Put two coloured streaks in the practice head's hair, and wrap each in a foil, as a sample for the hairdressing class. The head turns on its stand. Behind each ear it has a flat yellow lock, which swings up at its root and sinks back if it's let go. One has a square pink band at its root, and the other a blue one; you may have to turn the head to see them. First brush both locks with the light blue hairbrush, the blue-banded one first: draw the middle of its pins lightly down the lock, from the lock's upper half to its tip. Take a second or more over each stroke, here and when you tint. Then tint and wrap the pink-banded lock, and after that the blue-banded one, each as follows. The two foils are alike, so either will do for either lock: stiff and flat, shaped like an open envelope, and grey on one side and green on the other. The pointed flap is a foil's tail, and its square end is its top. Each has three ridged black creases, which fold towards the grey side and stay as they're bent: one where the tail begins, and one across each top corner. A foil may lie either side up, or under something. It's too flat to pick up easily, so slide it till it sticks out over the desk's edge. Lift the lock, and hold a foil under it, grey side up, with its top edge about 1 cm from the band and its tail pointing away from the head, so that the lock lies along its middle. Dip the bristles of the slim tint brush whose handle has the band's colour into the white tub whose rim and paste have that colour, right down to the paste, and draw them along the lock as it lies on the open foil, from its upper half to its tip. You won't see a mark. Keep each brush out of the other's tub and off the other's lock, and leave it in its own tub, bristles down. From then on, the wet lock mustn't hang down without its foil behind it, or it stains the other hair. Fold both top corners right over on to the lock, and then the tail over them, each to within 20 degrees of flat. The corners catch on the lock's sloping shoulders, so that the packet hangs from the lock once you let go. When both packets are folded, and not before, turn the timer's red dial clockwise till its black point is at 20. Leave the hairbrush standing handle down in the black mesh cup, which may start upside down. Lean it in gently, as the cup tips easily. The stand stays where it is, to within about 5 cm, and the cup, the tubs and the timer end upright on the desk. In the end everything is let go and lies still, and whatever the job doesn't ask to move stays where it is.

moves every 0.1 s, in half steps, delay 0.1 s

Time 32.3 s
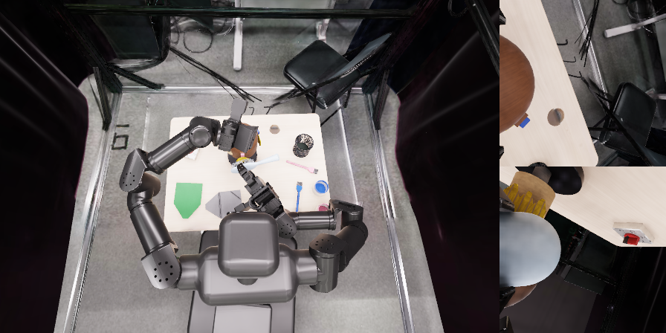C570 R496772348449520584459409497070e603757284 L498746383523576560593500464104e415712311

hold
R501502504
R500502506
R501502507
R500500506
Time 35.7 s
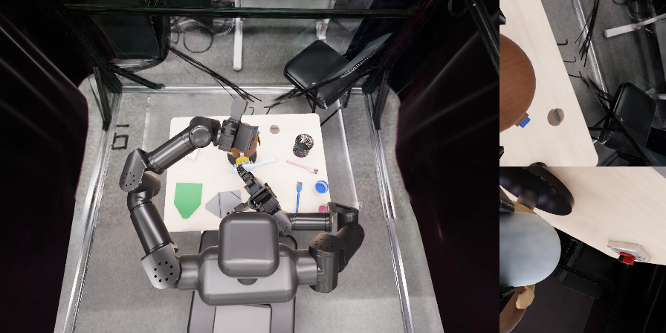C570 R495786351449520584458409496070e600760282 L498746383523576560593500464104e415712311

R504530502
R503532500
R504532502
R504532502
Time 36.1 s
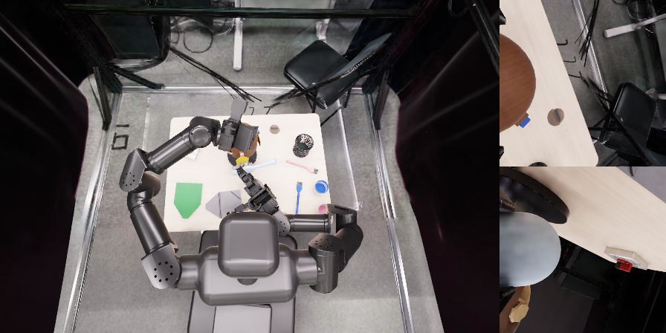C570 R495791351449520584458409496070e599762281 L498746383523576560593500464104e415712311

R503530500e496512484
R503518489e502510482
R502504484
R502498484
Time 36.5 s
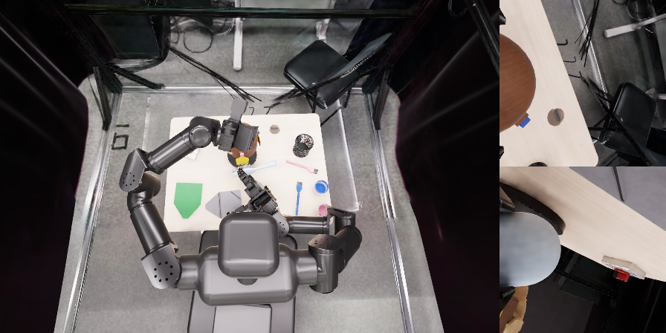C570 R495795350450521584458410497070e598764279 L498746383523576560593500464104e415712311

R502498487
R502500493
R500490489
R501480480
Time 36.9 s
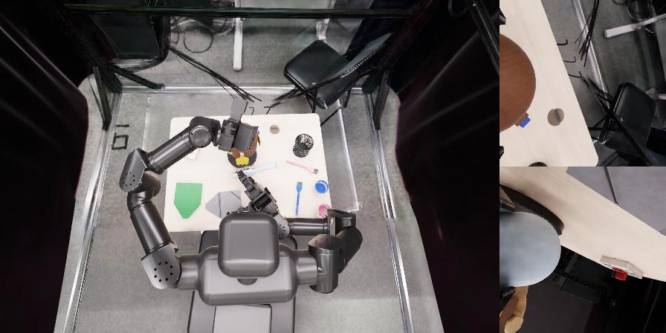C570 R496795348450521584458410497070e599764278 L498746383523576560593500464104e415712311

R501472475
R502472476
R502482484
R500494497
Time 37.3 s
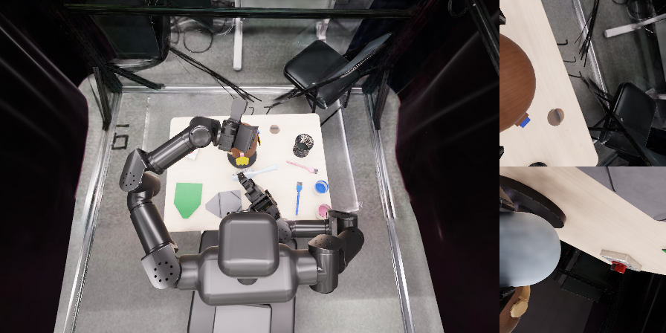C570 R496790344450521584458410497070e600763277 L498746383523576560593500464104e415712311

R500500503
R498498507
R500500500
R500500500
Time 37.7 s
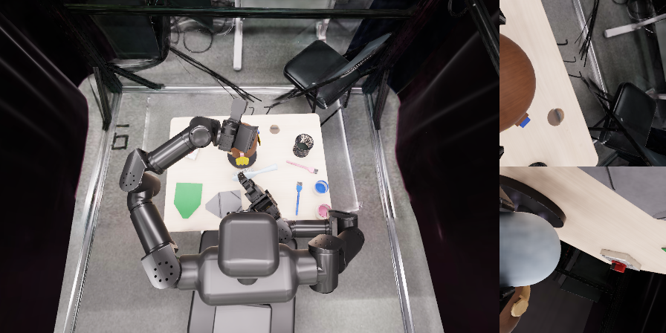C570 R496790344450521584458409497070e600763277 L498746383523576560593500464104e415712311

hold
hold
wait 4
R530474505495504524490
R559448510493508548490
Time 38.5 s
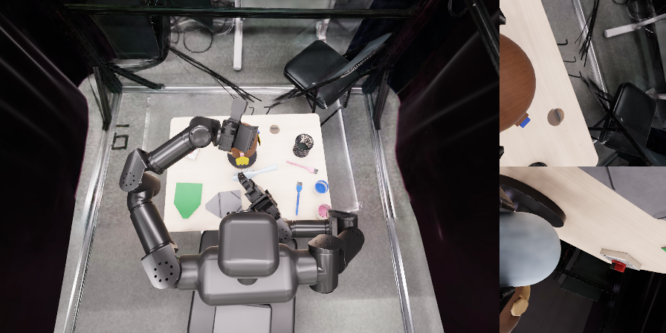C570 R497790344449520584461408498070e602762276 L498746383523576560593500464104e415712311

R576436514493510556490
R575438512490510556490
R576436514491510555490
R575434515493508556490
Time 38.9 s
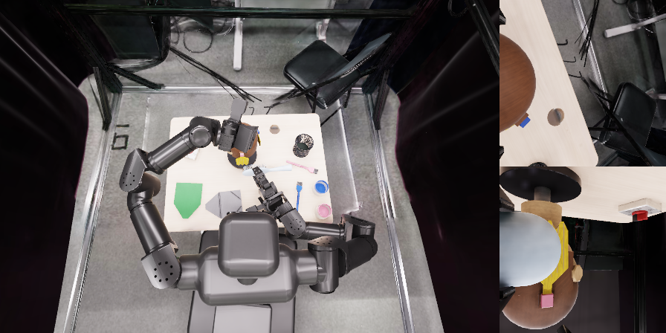C570 R511778347450504586501400506070e612756268 L498746383523576560593500464104e415712311

R576436519493508556490
R577434524494510555490e537464457
R576436528494510555490e531468463
R577442529493510556490
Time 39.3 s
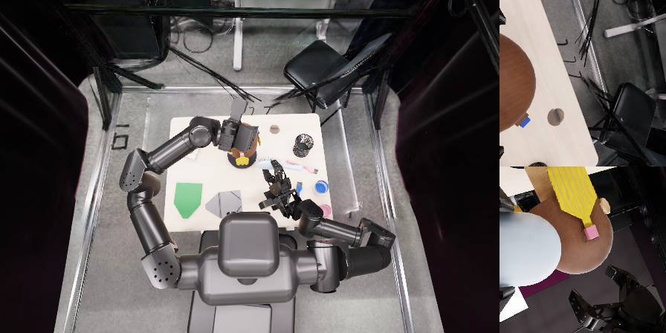C570 R525765351456489589543410510070e621748260 L498746383523576560593500464104e415712311

R581446536493510554490
R581448539494510552490
R581450548493510554490
R579452552493510554490
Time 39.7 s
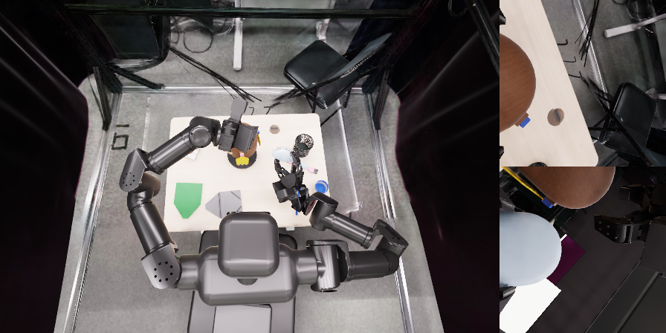C570 R541754358469479593576437511070e625743257 L498746383523576560593500464104e415712311

R582454563496510554490e492518491
R580460570496510554490e482534495
R578470583494510549490
R569474591496508545490
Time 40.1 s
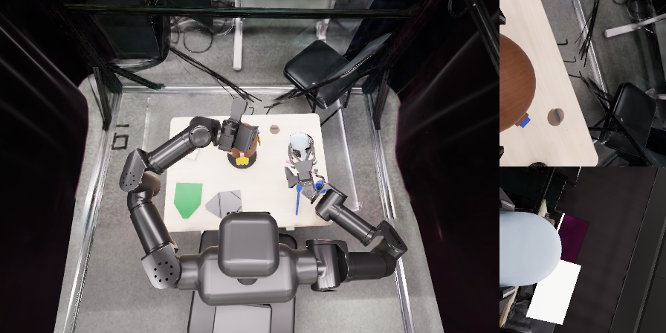C570 R557746372484476596596472509070e623746257 L498746383523576560593500464104e415712311

R558480591498506535490
R546488586498506527490
R534494577499504520490e452548534
R526498572501502513490e449544534
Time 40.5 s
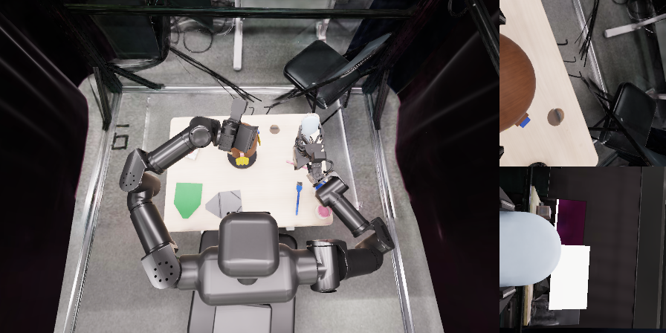C570 R568744391493476597600497506070e616755263 L498746383523576560593500464104e415712311

R519500543501504507490
R508496514
R500494500
hold
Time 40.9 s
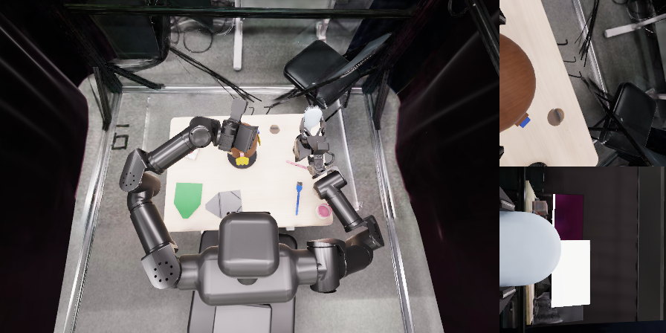C570 R570745396496476597600500504070e611759266 L498746383523576560593500464104e415712311

hold
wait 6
R498524507493500501490
R497548511487500501490
R497562514483500499490
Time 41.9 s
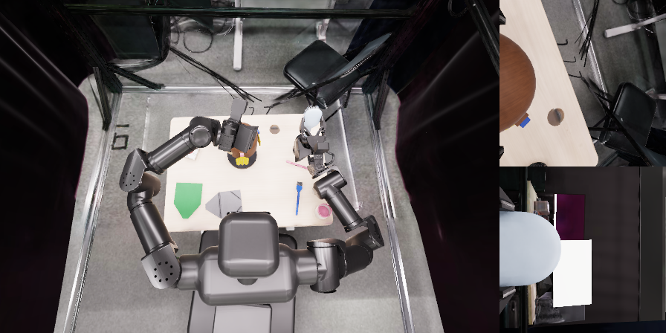C570 R570747397496479598600500504070e611759266 L498746383523576560593500464104e415712311

R500562514483500499490
R500558514486500500490
R498558513486500500490
R498554513483500499490
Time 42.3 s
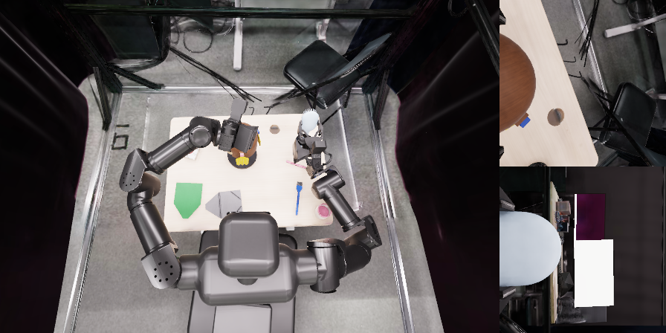C570 R570759400496489599600501504070e609761267 L498746383523576560593500464104e415712311

R498548513483500499490e486512502
R498542513486500500490e486512502
R502540511486500500490
R503534509489500500490
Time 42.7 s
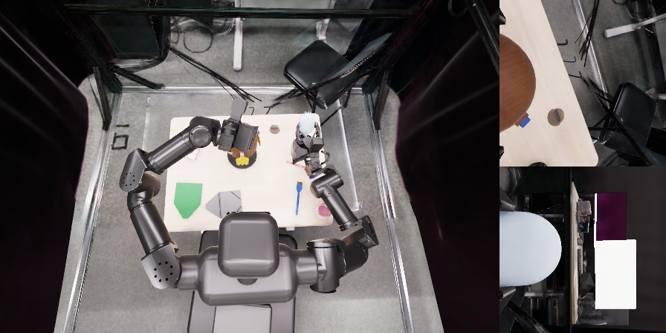C570 R569768402496501600600501504070e607762268 L498746383523576560593500464104e415712311

R501524507492500500490
R500522506492500500490
R498516504494500500490
R498516504494500500490
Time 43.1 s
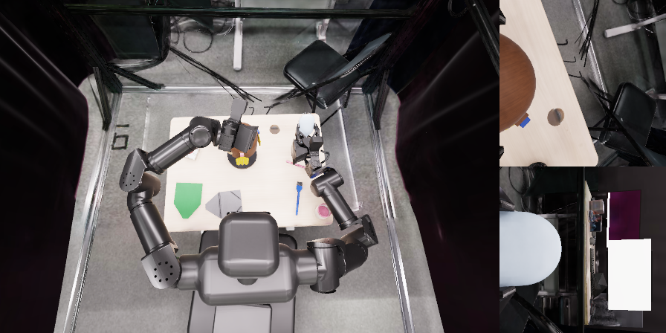C570 R570773403496507600600501504070e607762269 L498746383523576560593500464104e415712311

R498518504494500500490
R498510504497500500514
R497506503499500501509
R499504501499500501506
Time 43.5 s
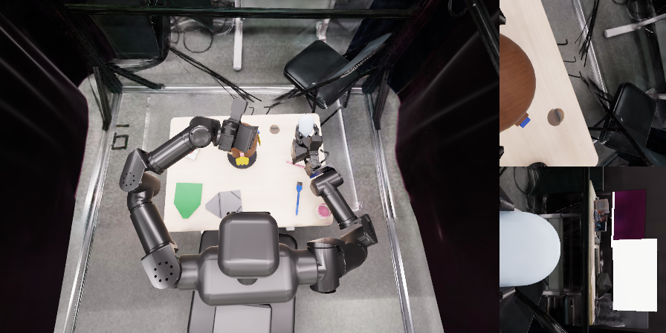C570 R570775404496509600600501504074e606762269 L498746383523576560593500464104e415712311

R500504500
R500504500
hold
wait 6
R500502500500500500514
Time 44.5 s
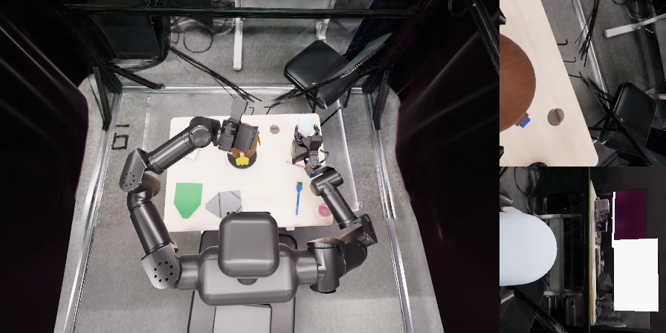C570 R570775404496509599600501504078e606762269 L498746383523576560593500464104e415712311

R500502500500500500514
R500500500500500500510
hold
hold
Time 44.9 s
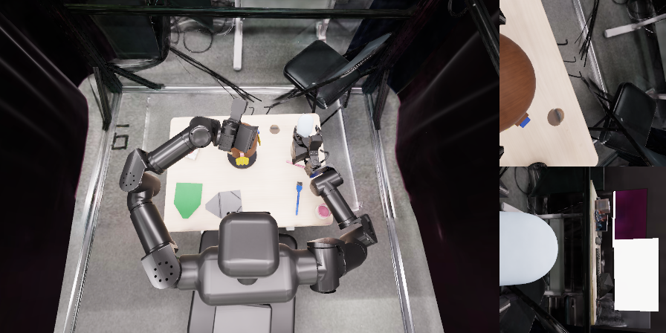C570 R570775404496510599600501504091e607762268 L498746383523576560593500464104e415712311

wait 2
R501498472
R503496445
R495500431497498497492
R484504427496498496492
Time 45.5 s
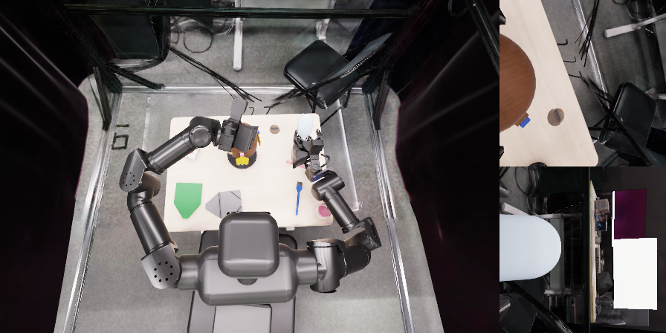C570 R570775397496510599600501504090e610761264 L498746383523576560593500464104e415712311

R453514424490494495494
R429524421485490495500e508500462
R412526421483488497500e498508469
R410524422482490498500
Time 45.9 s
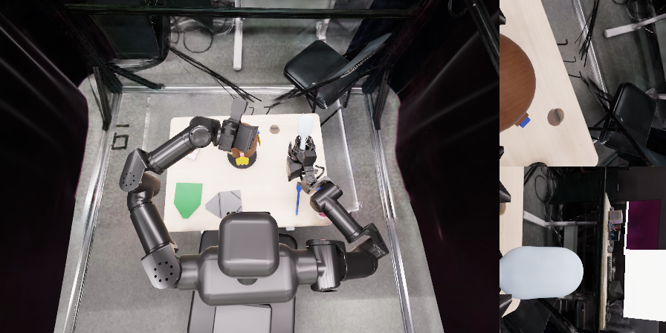C570 R558779380492519598600497509084e613759257 L498746383523576560593500464104e415712311

R405526425480488497500
R402524428482488495500
R400524429482488495500e470530495
R399522433482486498500e460536499
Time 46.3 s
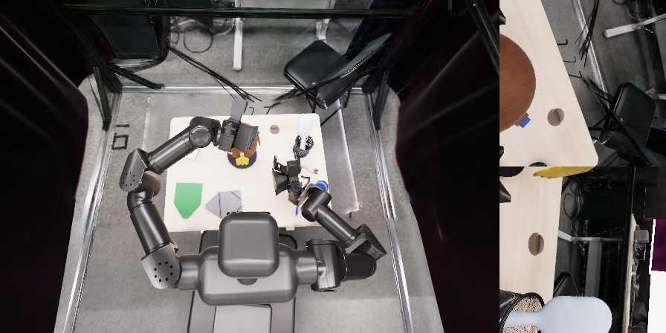C570 R542784367487532594599495515084e611762255 L498746383523576560593500464104e415712311

R399522436482488498500
R400522438480488497500
R394520440480488497500
R394520446483488497500e423546515
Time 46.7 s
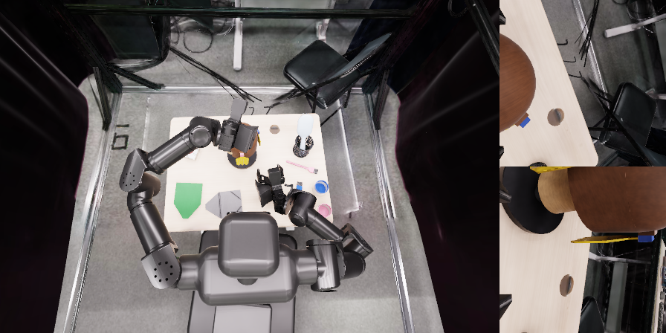C570 R523791354482547587597494523084e601769257 L498746383523576560593500464104e415712311

R388522449482486498500e409546514
R391524451479488498500
R394526457479488495500
R391528460479488495500
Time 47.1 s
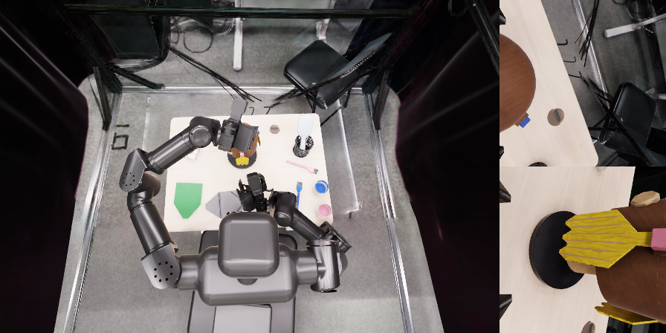C570 R501796343477560577594495532084e584778260 L498746383523576560593500464104e415712311

R389528464479488495500
R388528465479488495500
R389530470479488495500
R389530473476488495500
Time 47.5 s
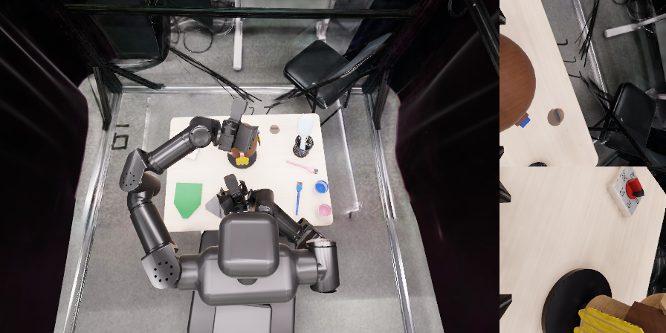C570 R479803335473572564591497541084e564781265 L498746383523576560593500464104e415712311

R418530483482490495500e441486539
R448530491490494498500e480486540
R482534501
R496534498
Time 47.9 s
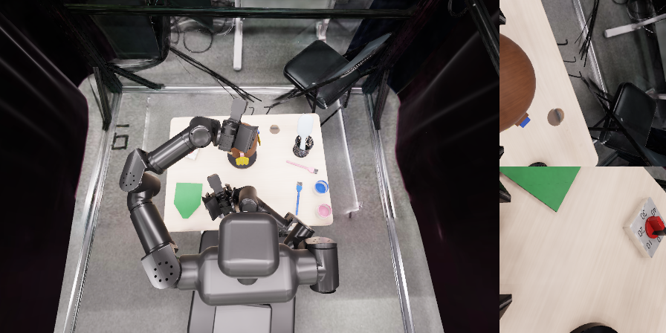C570 R464809332471579555589501546084e553779271 L498746383523576560593500464104e415712311

R503522500
R503510500e511496514
Re508496514
R503502503
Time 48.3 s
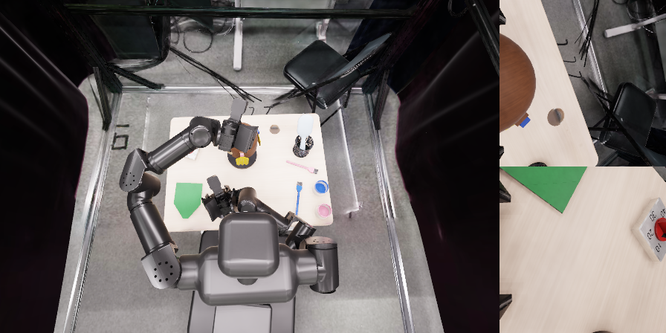C570 R464812331471579554589501546084e555779272 L498746383523576560593500464104e415712311

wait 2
R503502503
R503504503
R503506503
R501506501e516492523
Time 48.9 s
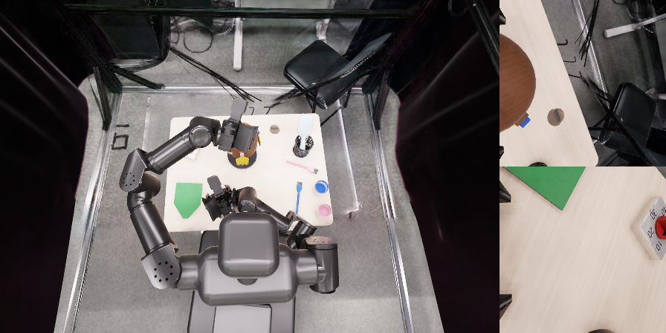C570 R464813332471579554589500546084e556778274 L498746383523576560593500464104e415712311

R501506501500502500500e519490529
R504506504
R501504501
R500504500
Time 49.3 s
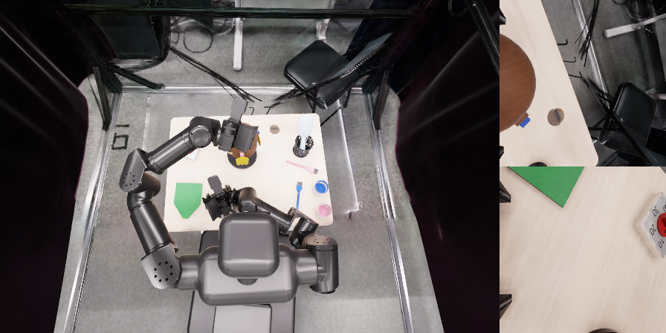C570 R465814332472579555589500546084e558777277 L498746383523576560593500464104e415712311

R500506500e509492519
R500506500e512490522
R503506503
R500500500
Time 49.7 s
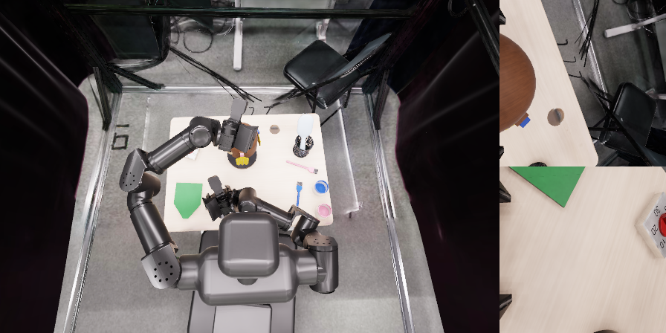C570 R465814332472579555589500545084e559776279 L498746383523576560593500464104e415712311

hold
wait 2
R499504499
R497508497
R503508486
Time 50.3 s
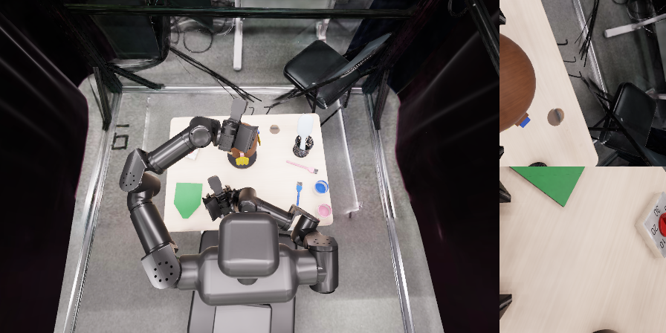C570 R464815332472578555589500545084e560776279 L498746383523576560593500464104e415712311

R511508476500496500500e524498502
R515508467500490500500e535496505
R517508465499486499500
R521508455499480499500
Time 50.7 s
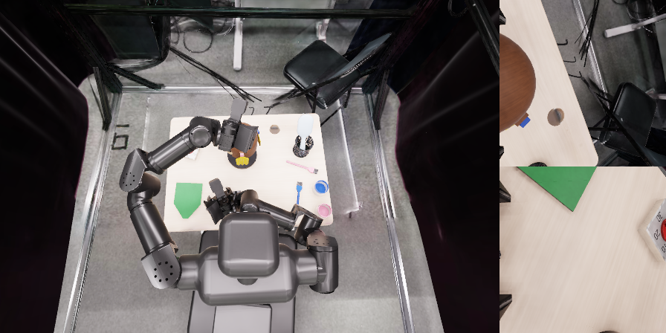C570 R466814329469578555587500549084e564776280 L498746383523576560593500464104e415712311

R526508446499476499500
R531508443499474499500
R534508440499472499500
R539508442499472496500
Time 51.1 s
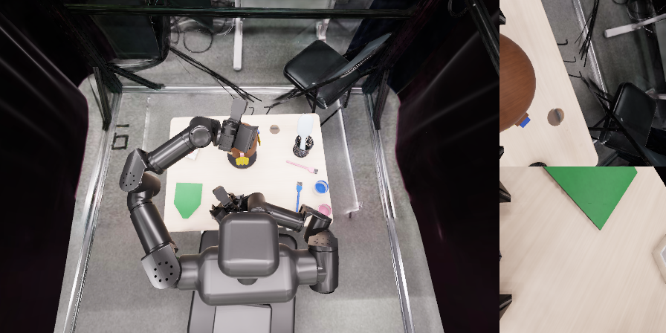C570 R470814319460578549578501563084e574774279 L498746383523576560593500464104e415712311

R540508443499474496500
R540508446500484497500
R541508447500494497500
R530508456
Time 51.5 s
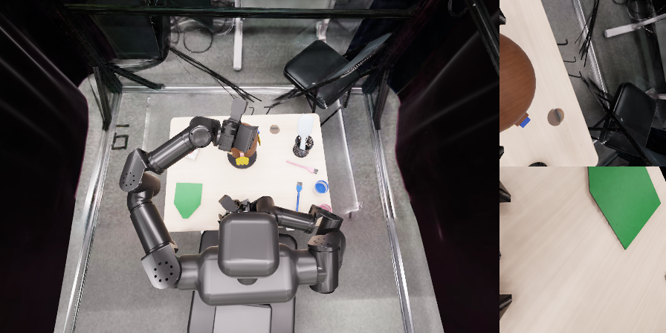C570 R478814308455578543569499573084e584772278 L498746383523576560593500464104e415712311

R519508468
R515508478
R513508479
R510508485
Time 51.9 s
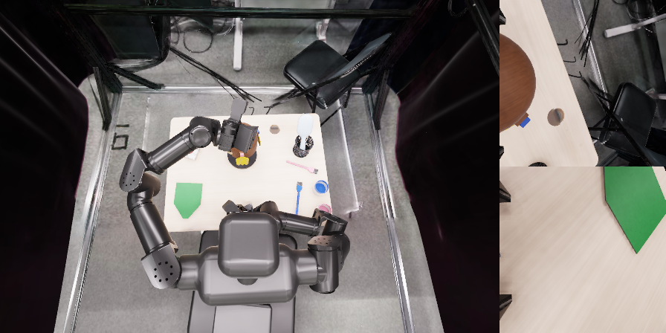C570 R481814304455578543568500573084e588772275 L498746383523576560593500464104e415712311

R506508489
R504508493
R504508493
R504508493
R504508493
R504508493
R504508493
R496488501 L483490488513522502460
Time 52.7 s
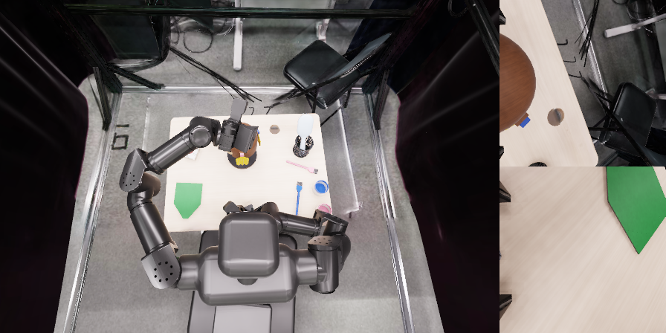C570 R481814304454578543568500573084e588772275 L498746383523576560593500464104e414712310

R487466510 L467480476523544504460
R491434520501500501460 L454476472528550504460
R504414521503500503460 L460474469528550504460
R525404532503500503460 L463480466530548502460
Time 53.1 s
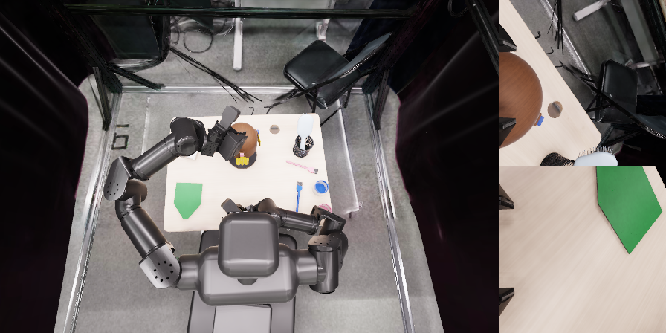C570 R481805305456580541568500573055e586770279 L490742378544566561575511435053e400713301

R540402548503500503470e519472535 L463482466533548500472
R552404561504500502481e531458542 L464492462533548500487e426530419
R553404562504502502491 L466496461533546500500e433530415
R553420565503504509500 L469498461533546497500
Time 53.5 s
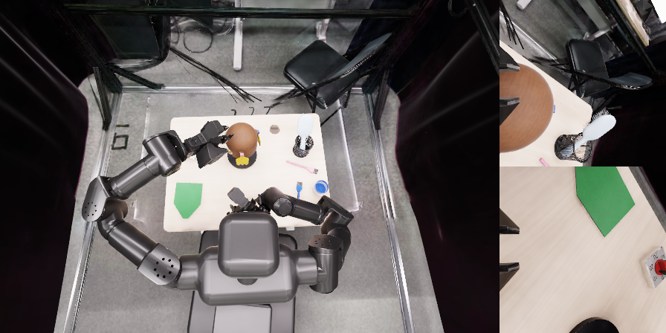C570 R489788312455580540567501574026e590765285 L483739372563552557551527419025e387716288

R549436564498504516500 L466502461534546495500
R546472561491510528500 L464514462533542494500
R539498562486514541500 L463520464534540493500
R544522549480518546500 L461526465536538491500
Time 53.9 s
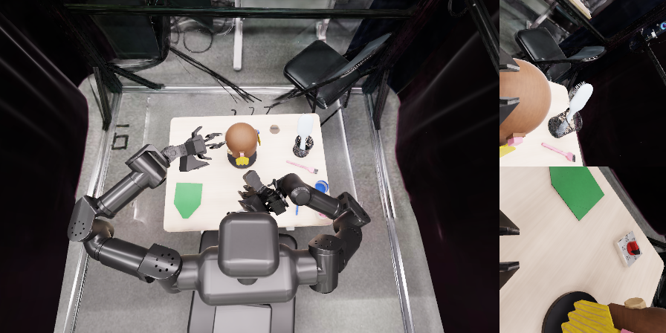C570 R497778324442572538568517572025e602758283 L477737364583535544524549416025e378720273

R544530541476520547500 L461532465537536490500
R548532518473520547500e553494398 L463536466539534488500
R549528506473520547500 L463540466539532488500
R551526485472520546500 L464544465540530487500e526562519
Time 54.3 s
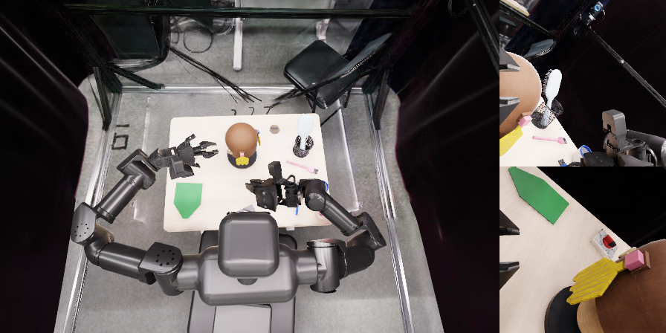C570 R504781331423553536563552558025e613758263 L471742355595516526507572431025e378727269

R552522470470520544500 L464546465543528487500e537570528
R551518446470522544500 L464546468544522486500
R550516434470524544500 L465546472547518486500
R545516405469524543500e504462359 L472544477540512490500
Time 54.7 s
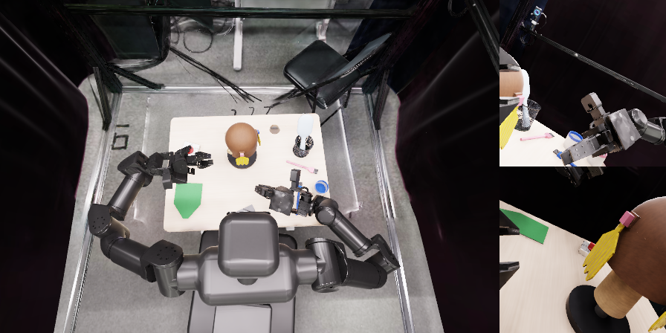C570 R515782323413528541543583535025e619752238 L465752345600499505503592462025e386740275

R544516392470526542500e489454348 L475536482533506491500
R535520382472528537500 L476528484531504492500
R528526381472528535500 L481526485529502492500
R509536381478528532500 L478528480537502495500
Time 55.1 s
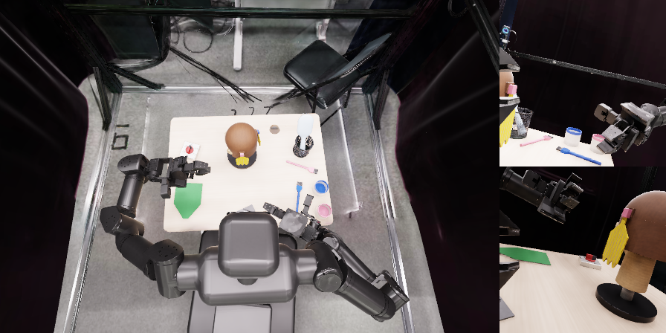C570 R521784305415512552524596516025e616745214 L462758341600494501506598480025e392748278

R498548390481528526500e423468380 L477540467548502499500e487516463
R480564400482528522500 L472550458561498500500e480530429
R473574416487528518500 L466556455571494502500e466522403
R461578435491524514500 L468554451572492509500e458508391
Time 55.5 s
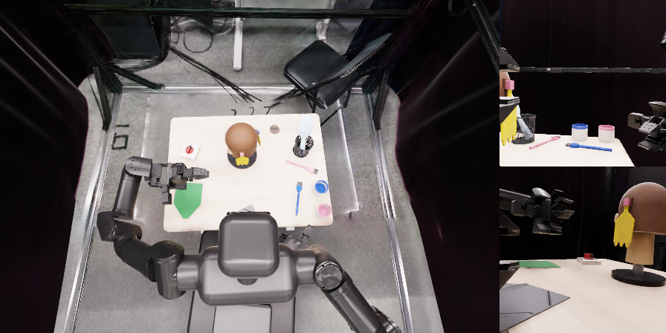C570 R519795283427503568506600503025e599741192 L458767336600493502507599510025e388748269

R453582453495520510500 L476546446565492513500e458494394
R450580467498520507500 L487534454546492511500
R450582473498520507500 L488532467536488512500
R468550486498510504500 L492518480520492506500
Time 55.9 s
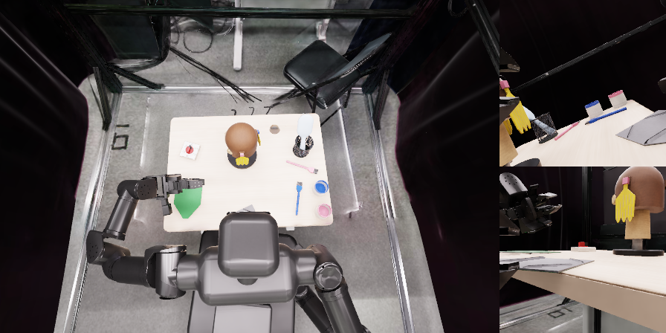C570 R510812275437500578500600501025e583747186 L454776328600501509495588548025e382747253

R486518497 L499504490
hold
hold
hold
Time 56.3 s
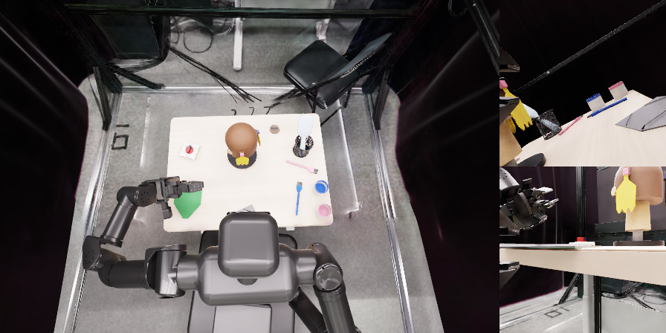C570 R508814274438500578500600500025e578750186 L454777327600501509494587549025e380746249

R492498518500502500500
R483498535500504500500
R481494535
R484494526e514522520
R485496519e522522523
